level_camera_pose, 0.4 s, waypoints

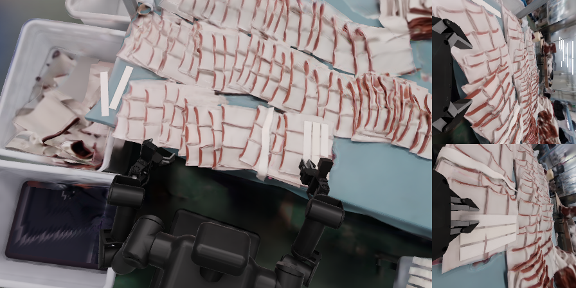R 397 1368 220, -4 70 72, 98 16 -11, 23. L -213 1314 285, 43 59 68, 84 2 -55, 107. Camera 1454, 0 98 22, 100 0 0
R599842305496570572598516489023 L447828321543559568584502445107

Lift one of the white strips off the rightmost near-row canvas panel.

R600844307497570571598516489023
